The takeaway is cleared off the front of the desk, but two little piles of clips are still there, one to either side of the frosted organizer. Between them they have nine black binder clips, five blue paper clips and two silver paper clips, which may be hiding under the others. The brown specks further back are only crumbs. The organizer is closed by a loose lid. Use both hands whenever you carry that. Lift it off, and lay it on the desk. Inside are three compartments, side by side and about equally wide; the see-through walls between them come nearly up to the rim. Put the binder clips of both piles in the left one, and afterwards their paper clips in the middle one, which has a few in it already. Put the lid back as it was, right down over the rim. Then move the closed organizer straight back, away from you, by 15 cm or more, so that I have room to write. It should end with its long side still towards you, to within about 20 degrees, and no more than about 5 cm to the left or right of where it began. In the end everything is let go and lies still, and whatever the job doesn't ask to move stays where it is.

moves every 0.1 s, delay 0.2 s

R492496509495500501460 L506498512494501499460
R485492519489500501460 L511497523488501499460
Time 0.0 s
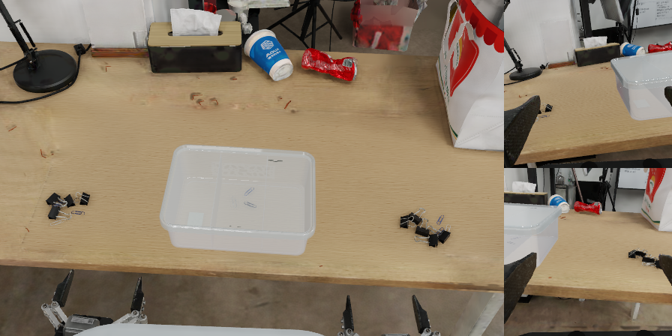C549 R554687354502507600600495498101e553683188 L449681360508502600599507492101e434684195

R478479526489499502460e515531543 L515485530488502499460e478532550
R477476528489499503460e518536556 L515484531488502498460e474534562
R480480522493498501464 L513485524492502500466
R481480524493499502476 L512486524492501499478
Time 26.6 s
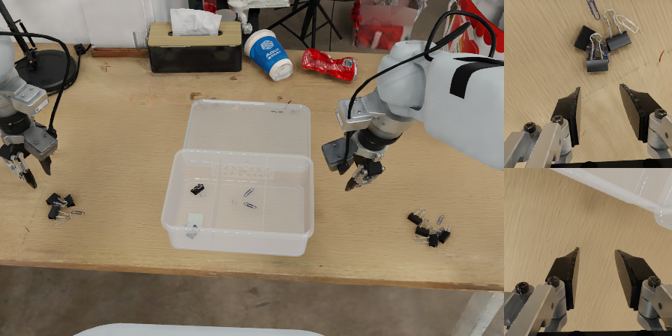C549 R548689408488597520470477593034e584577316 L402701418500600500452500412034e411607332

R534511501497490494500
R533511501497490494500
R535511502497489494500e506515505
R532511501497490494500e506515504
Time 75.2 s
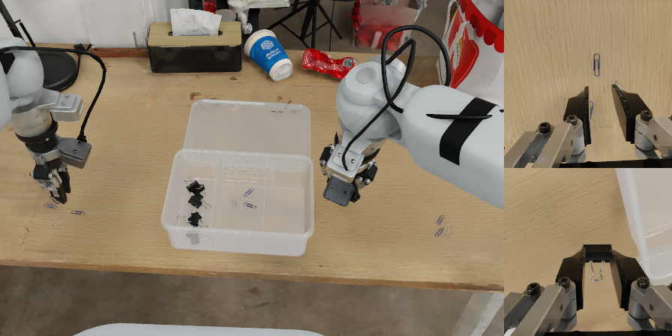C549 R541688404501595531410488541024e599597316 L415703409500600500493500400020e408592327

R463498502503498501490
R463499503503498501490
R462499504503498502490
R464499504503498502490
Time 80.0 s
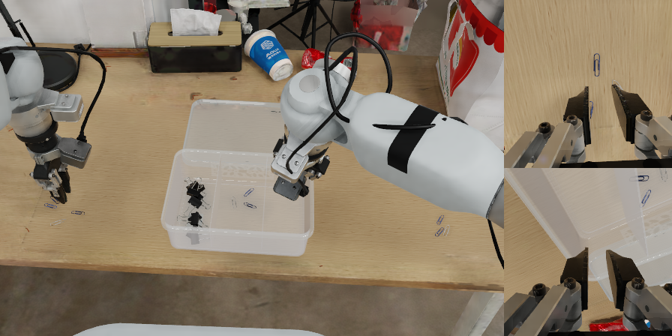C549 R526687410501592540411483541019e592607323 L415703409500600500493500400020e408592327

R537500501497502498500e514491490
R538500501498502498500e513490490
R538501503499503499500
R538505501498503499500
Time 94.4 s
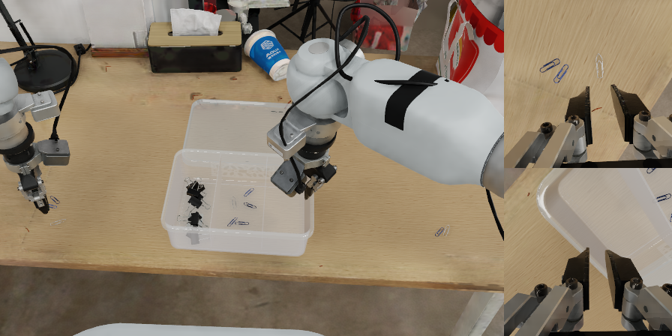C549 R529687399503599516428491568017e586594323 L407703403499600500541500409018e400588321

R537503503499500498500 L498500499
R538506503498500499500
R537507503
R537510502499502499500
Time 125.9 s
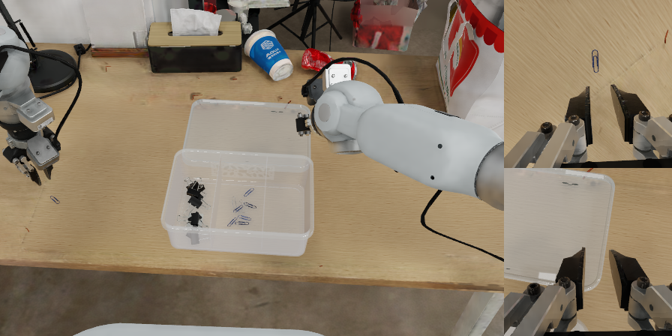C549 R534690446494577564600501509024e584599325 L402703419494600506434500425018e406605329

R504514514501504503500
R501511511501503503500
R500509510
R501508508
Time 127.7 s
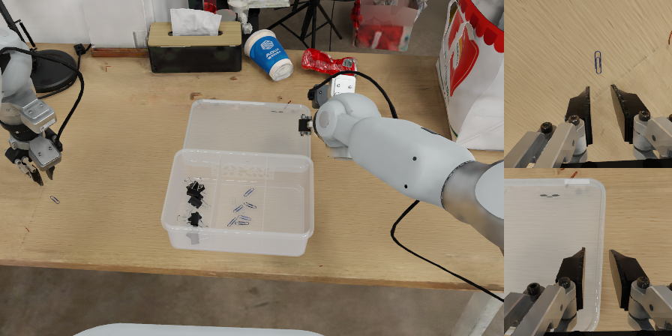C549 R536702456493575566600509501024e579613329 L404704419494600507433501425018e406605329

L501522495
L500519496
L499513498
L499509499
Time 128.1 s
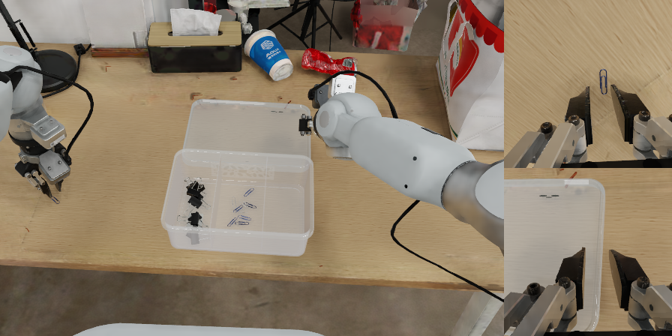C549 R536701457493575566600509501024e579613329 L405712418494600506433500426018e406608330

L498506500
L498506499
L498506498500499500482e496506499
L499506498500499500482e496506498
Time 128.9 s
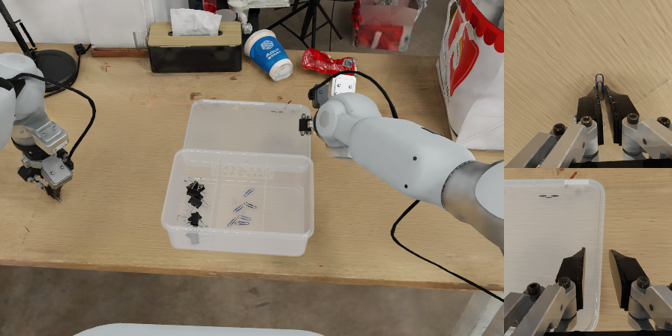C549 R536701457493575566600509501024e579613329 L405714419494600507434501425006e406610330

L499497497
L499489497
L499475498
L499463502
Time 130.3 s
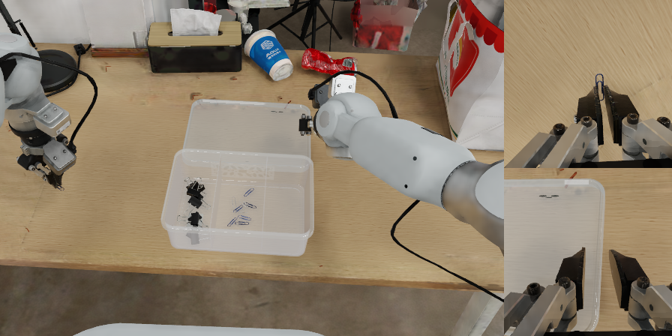C549 R536701457493575566600509501024e579613329 L411703417496600508443504418006e401602326

L529488496504490495496
L529488496503490496496
L533487495504487495496
L530487497504490496496
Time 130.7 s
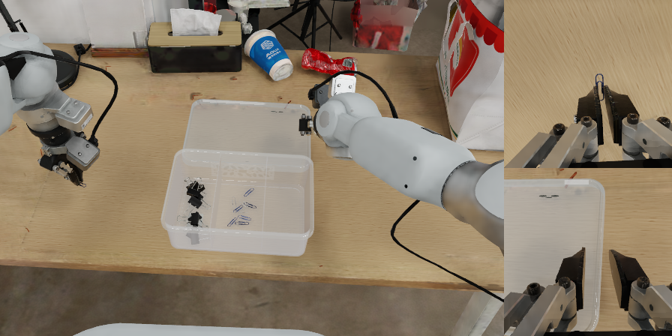C549 R536701457493575566600509501024e579613329 L422699415500599512457511410006e398597323

L529488496503490496496
L533487496504488495496
L529488496504490496496
L529488495503490496496
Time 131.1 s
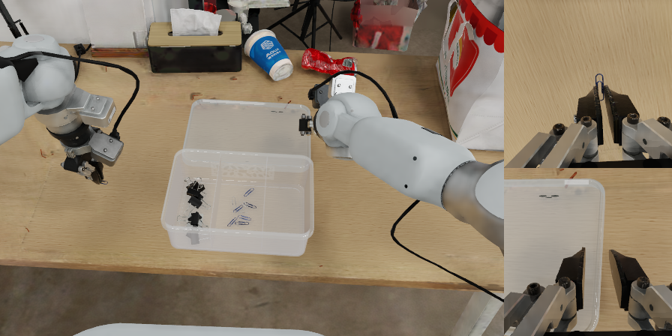C549 R536701457493575566600509501024e579613329 L434695413504598518475518405006e397594321

L532487495504488495496
L529487497504490496496e495501497
L530489495503490496496e496502498
L534491495504488495496
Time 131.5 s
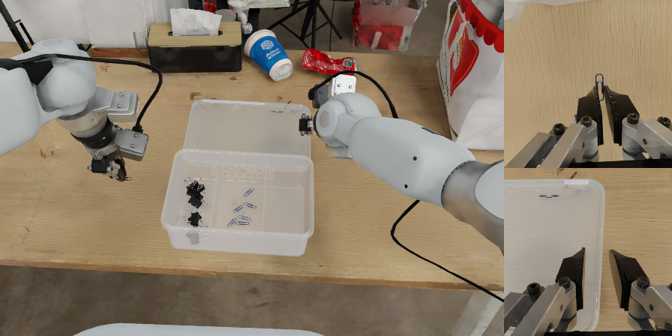C549 R536701457493575566600509501024e579613329 L446690411506597523493524403006e395593319

L530494494503490496496
L530497494503490496496
L534498495504488495496
L529498494503491497496
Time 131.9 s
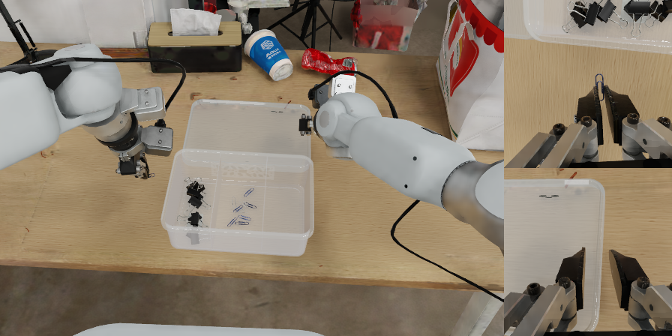C549 R536701457493575566600509501024e579613329 L457687410508595529511528405006e396592319

L521496497504490499496e534457500
L526498497504487497496
L523498496503490499496
L524499495503490498496e528479502
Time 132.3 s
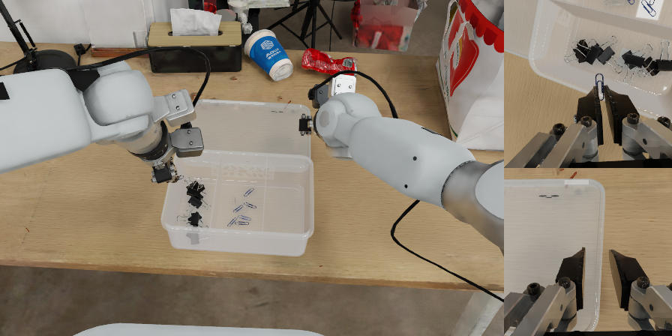C549 R536701457493575566600509501024e579613329 L471687408510593535530530410006e405580320

L529498496504487497496e530482503
L526498495504490498496
L526499495503490498496
L533500495503488496496e527494506
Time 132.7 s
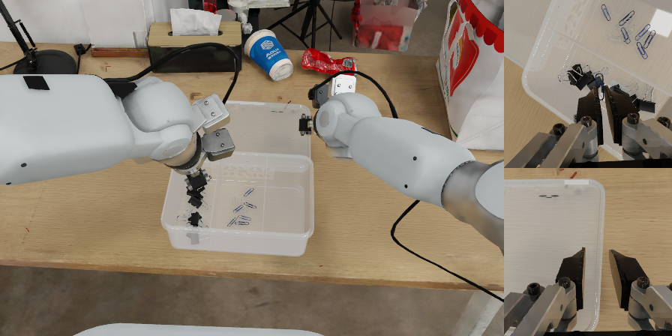C549 R536701457493575566600509501024e579613329 L482686406508591541547533418006e417573321

L532502494503491497496e532490504
L520512503504490498496
L515523510505486496496
L512523506502490496496
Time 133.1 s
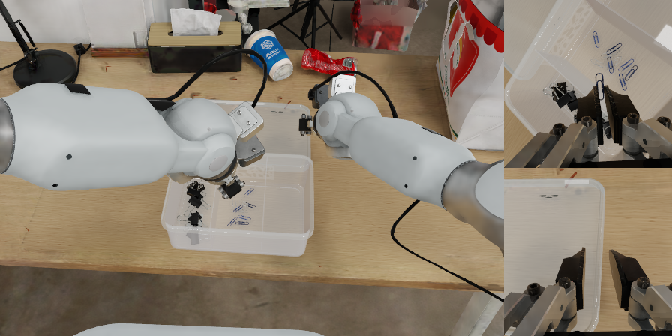C549 R536701457493575566600509501024e579613329 L494687404506589546561533428006e426572323

L506525507501496498496
L501527516502496499496
L500529511
L499527511
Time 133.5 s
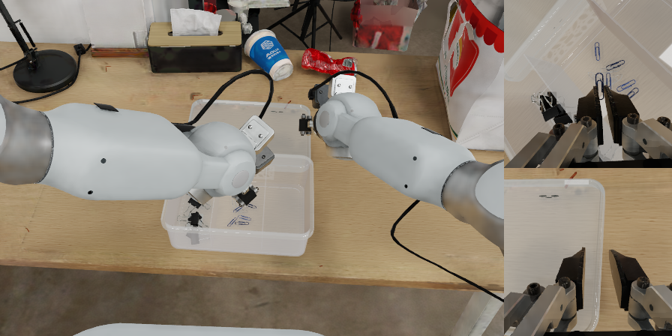C549 R536701457493575566600509501024e579613329 L498696408504587550571533438006e431578328

L499526514
L498519509500499500514e500519508
L499507504500499500514e496510503
L501499502500500499511
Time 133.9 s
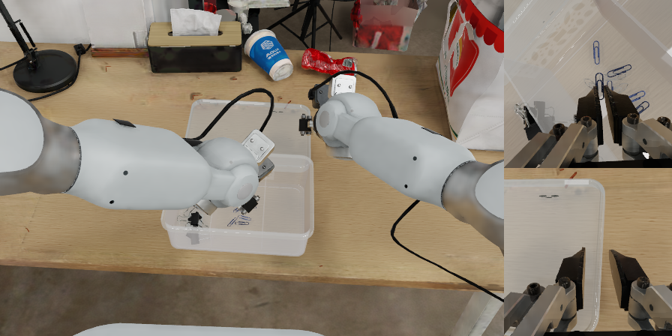C549 R536701457493575566600509501024e579613329 L498707412503587550572533439007e435585332

L500498502
L498499501
hold
hold
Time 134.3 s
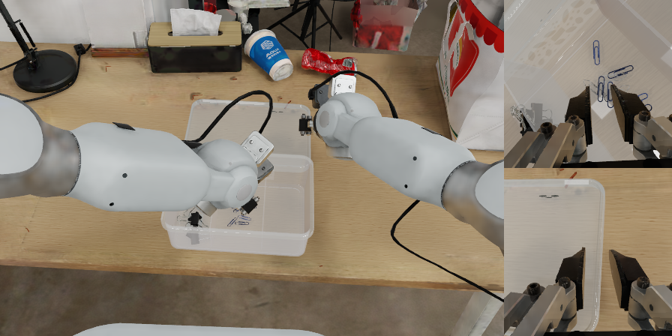C549 R536701457493575566600509501024e579613329 L498707412504587550572532439018e434588333

L500486494
L500473488
L501459484501499499500
L500454480501497497500
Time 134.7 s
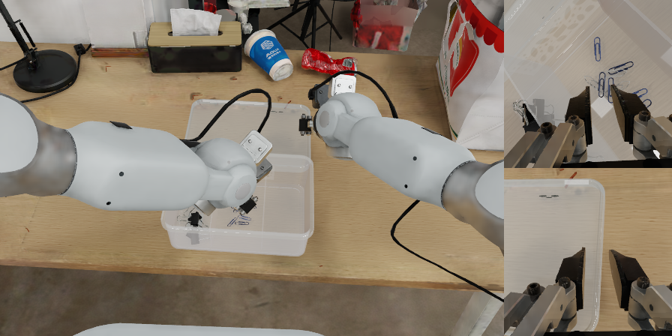C549 R536701457493575566600509501024e579613329 L497705411503587550572532439018e432586332

L491458497502494494507
L481464515503492491507
L475480527503492491505e475501493
L477491530503492492500
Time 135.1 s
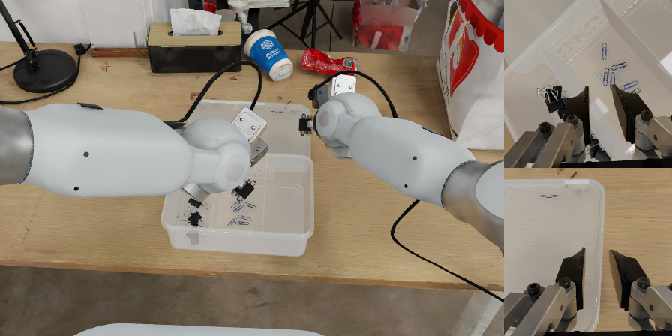C549 R536701457493575566600509501024e579613329 L495689408505586551578528444022e425577326

L478499530502493493500
L477501530501493493500
L476500532502492493500
L477499532502492493500
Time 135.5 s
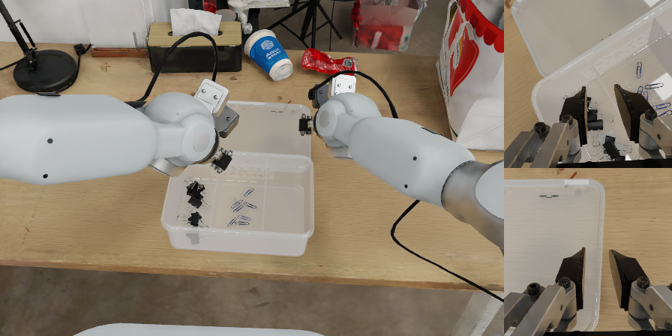C549 R536701457493575566600509501024e579613329 L487685419510583554586520453025e418579325

L477500531502493493500
L476500532502492493500
L476500531502492494500e498510504
L481506532502493493500e502514507
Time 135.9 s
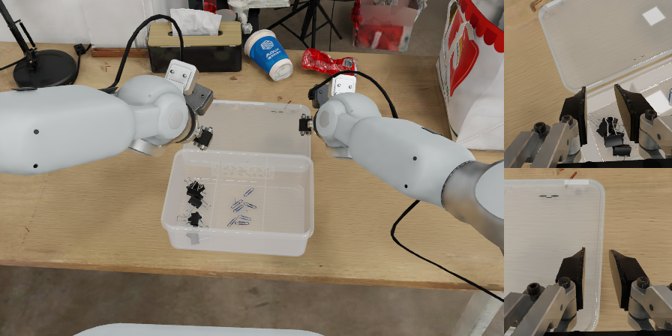C549 R536701457493575566600509501024e579613329 L479684432512581557592512463025e414584326

L483512533502493493500
L484517530502493494500
L489520527502493494500
L495521524502493494500
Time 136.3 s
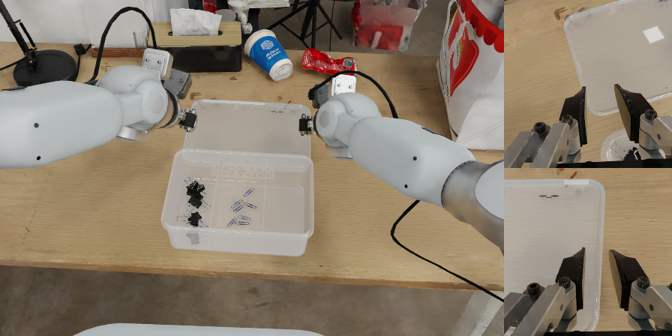C549 R536701457493575566600509501024e579613329 L472687445514578561596504472025e415590329

L498521519501494494500
L499517515501496495500
L498512513501497497500
L499510510
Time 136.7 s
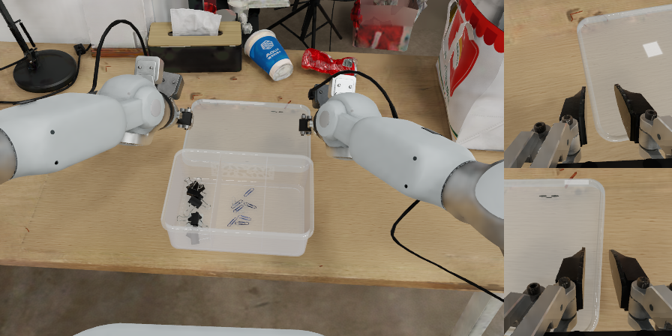C549 R536701457493575566600509501024e579613329 L469695454515576563598496481025e417599333

L501508509501499498500
L500507507e501513503
L500507506500499499500
L500506505
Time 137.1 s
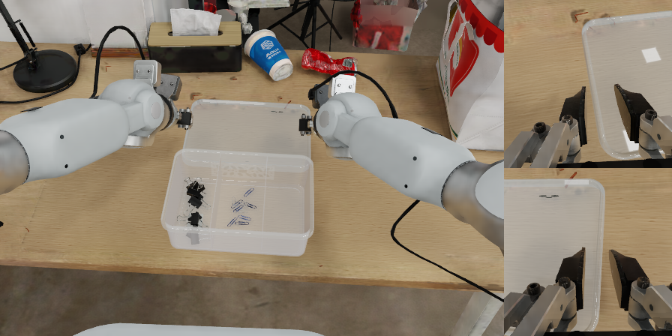C549 R536701457493575566600509501024e579613329 L469698458516575564598494483025e419604334

L500505506500499499500
L501505505
L501504503500499499500
L501502501
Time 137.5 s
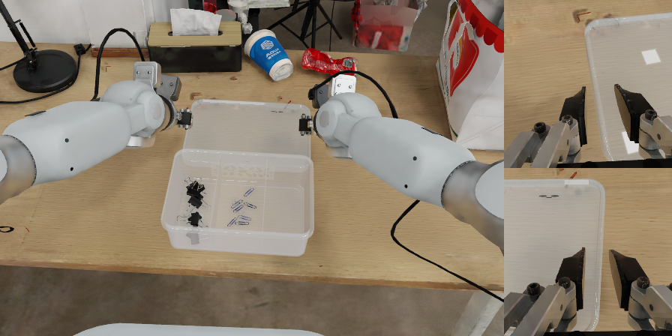C549 R536701457493575566600509501024e579613329 L469701460516575565599492484025e420607335

L502500500
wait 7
R500509500 L500510500
R500516500 L500517500
R500517499 L499517499
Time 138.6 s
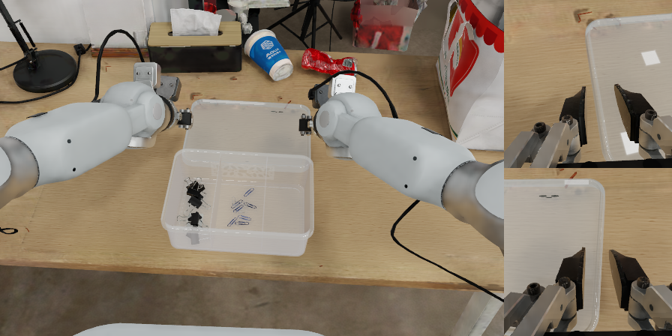C549 R536702457493575566600509500024e579613329 L469701460516574565599492485025e421609335

R498515499 L497513500
R499512500 L497510502
R498512499 L497512500
R498510499e501511500 L497510500e497511500
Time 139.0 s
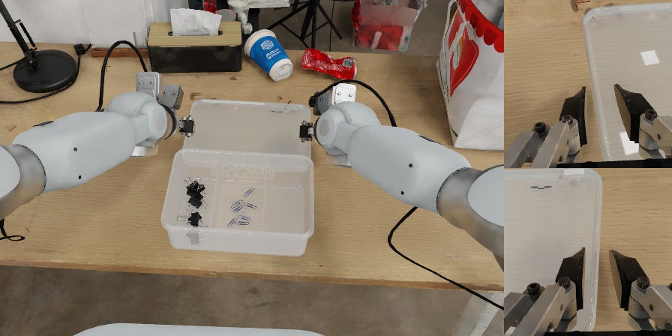C549 R537707457493575566600509500024e578616330 L469707460516575565599491485025e422612336

R498507500e501510500 L497507500e496509499
R498507499 L497506500
R500507500 L496506501
R499508500 L496508501
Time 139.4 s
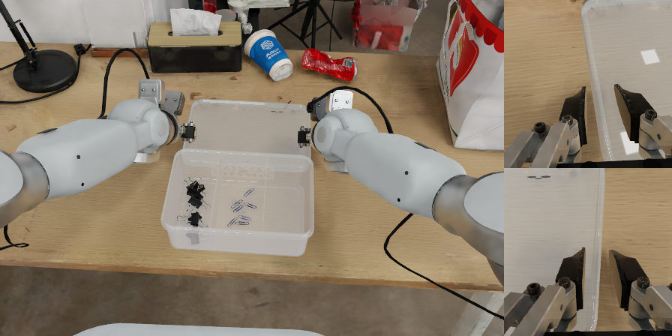C549 R536710457493575566600509501024e578619330 L470710460516575565598492485025e422615336

R498506499 L498506501
R498506498 L498506499
R497505497 L498506498
R497505497 L498506497
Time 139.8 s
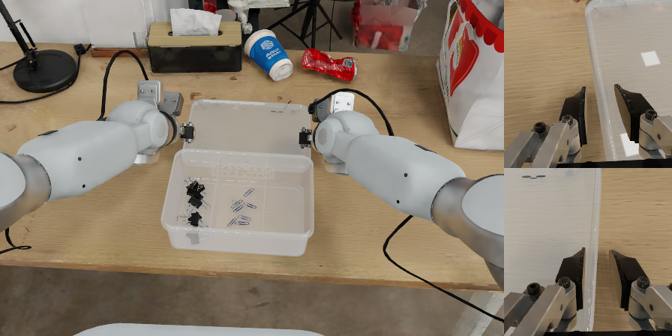C549 R537711457493574567600509500024e577620330 L469711461516574565599491485025e422616336

R498505497 L498506497
R498505497 L498506498
R498505497 L498505498
R498505497 L498505497
R498505497 L498505497
R498505497 L499505497
R498505497 L499505497
R498504497499500500476 L499504497499500500475
R498503497499500500476 L499503497499500500475
R498497497500499500485 L498498498499500501485
R497492498 L500493498
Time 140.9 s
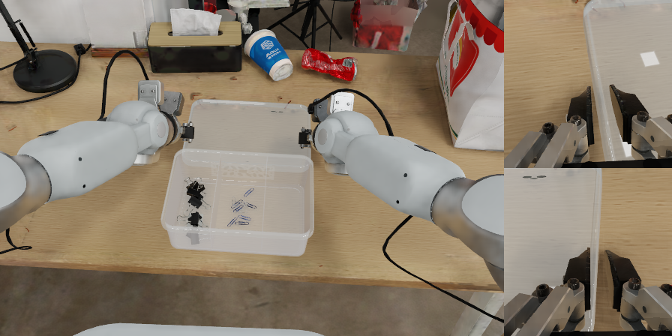C549 R537711457493574567600509500009e578620330 L469711461516574565599491485010e422616336

R497484499 L500484498
R497476501 L500477500
R498480503 L501480503
R499489503e503500499 L501488503e495499498
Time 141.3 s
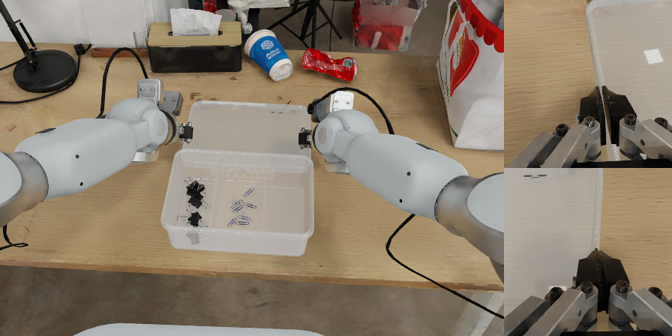C549 R536709456493575566600509501003e579619330 L469709460515575564599492485003e421615336

R499495501e502503499 L501494502e496502499
R499497501 L502495502
R498497501 L501495502
R498497502 L501495502
